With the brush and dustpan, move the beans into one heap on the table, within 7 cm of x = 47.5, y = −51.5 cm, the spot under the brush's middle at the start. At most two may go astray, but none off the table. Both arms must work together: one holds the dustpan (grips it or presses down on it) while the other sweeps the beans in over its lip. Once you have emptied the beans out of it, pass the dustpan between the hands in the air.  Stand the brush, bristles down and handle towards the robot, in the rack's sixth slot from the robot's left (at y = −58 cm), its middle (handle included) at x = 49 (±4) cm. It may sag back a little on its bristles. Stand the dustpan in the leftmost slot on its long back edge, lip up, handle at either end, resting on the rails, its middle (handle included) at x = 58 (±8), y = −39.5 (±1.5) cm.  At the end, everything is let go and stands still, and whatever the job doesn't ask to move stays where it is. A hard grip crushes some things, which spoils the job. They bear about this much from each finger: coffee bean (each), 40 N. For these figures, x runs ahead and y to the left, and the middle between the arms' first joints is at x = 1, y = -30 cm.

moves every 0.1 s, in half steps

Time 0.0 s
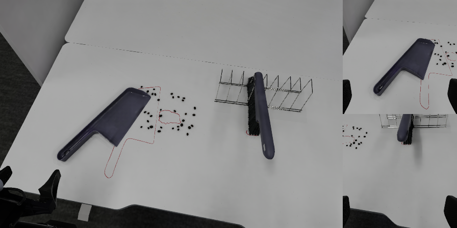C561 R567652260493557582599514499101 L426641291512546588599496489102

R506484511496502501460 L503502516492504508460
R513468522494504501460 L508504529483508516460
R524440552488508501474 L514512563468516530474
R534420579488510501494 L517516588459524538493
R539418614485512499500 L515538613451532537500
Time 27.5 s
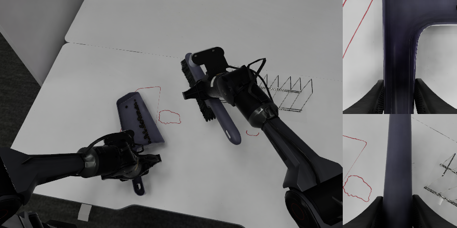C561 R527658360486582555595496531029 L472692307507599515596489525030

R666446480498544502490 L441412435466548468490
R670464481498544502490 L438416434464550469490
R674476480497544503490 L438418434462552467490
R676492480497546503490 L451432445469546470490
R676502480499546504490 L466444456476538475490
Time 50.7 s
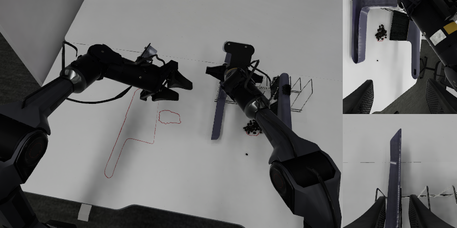C561 R549670384516568572598500478025 L508648347586551499551414498055

R496412472
R491426477
R491456486
R490480490
R490492494
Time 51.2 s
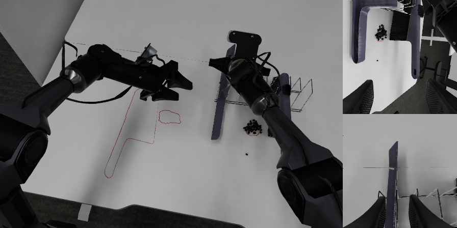C561 R550659381517568572597500477025 L508648347586551499551414498055

R491494496
R491494498
R491494498
R491494498
R494496499
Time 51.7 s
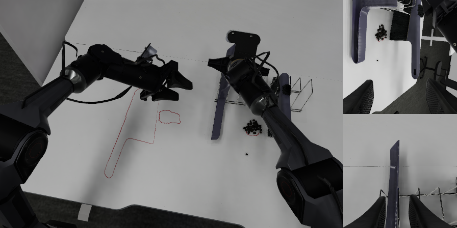C561 R549659381516568571598500478025 L508648347586551499551414498055

R498496500
hold
hold
hold
hold
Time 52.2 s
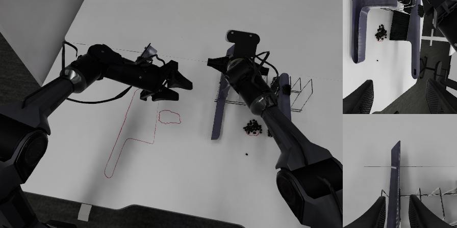C561 R548658381516568571598500478025 L508648347586551499551414498055

hold
hold
hold
hold
hold
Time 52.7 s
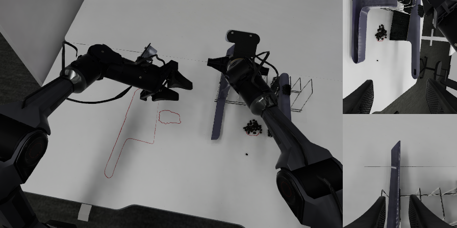C561 R548658381516568571598500478025 L508648347586551499551414498055

hold
hold
hold
hold
hold
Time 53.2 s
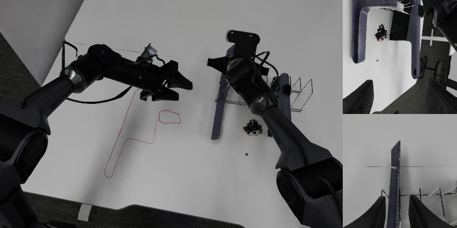C561 R548658381516568571598500478025 L508648347586551499551414498055

done
